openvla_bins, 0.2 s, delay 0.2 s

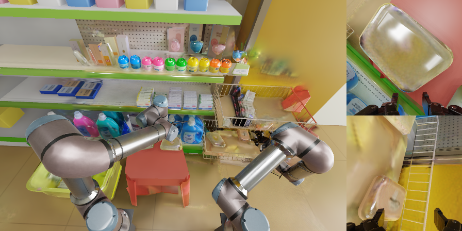R 669 166 1294, -34 -28 90, -18 -92 -36, 78. L -73 136 1027, -2 69 72, -76 46 -46, 40. Camera 1320, 2 -69 -72

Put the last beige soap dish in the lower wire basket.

93 132 100 136 116 122 228 141 134 122 128 131 131 117
